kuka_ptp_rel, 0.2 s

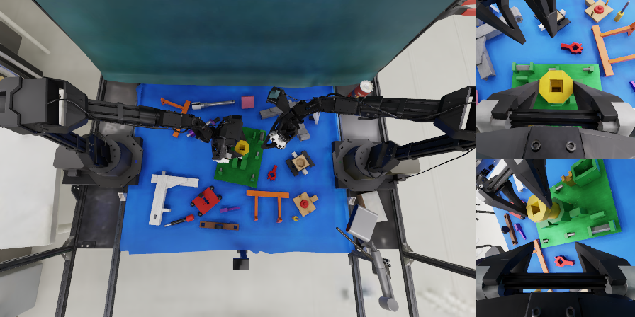R joints -25 -6 40 54 40 -27, 55 -96 142, -29 57 -77, 73 -39 -56, 65. L joints 11 10 29 118 -19 -102, 36 -12 124, -14 -73 -67, -98 20 -1, 50. Camera -147 15 801, 21 -2 -98, 2 -100 2

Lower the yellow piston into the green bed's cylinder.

L: PTP_REL {A1 0.03, A2 1.24, A3 0.46, A4 -5.13, A5 0.50, A6 5.39}
L: GRIP(7.2)
